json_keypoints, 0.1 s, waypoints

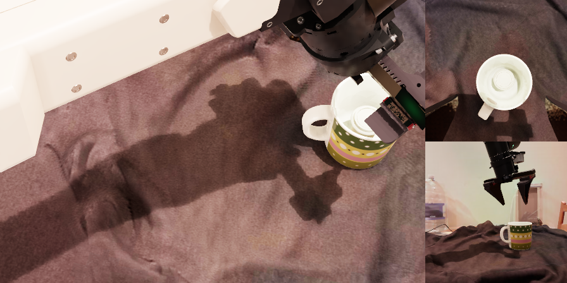R 405 -379 150, 32 -30 -90, -68 -73 0, 82. Camera 62 -317 630, 45 11 -88, 23 -97 0
{"arm": {"points": [366.5, -342.6, 257.7, 440.3, -341.7, 150.2, 370.5, -416.6, 150.4]}}

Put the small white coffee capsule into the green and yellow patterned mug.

{"arm": {"points": [364.2, -342.5, 255.2, 439.1, -339.8, 147.2, 365.4, -418.0, 147.6]}}
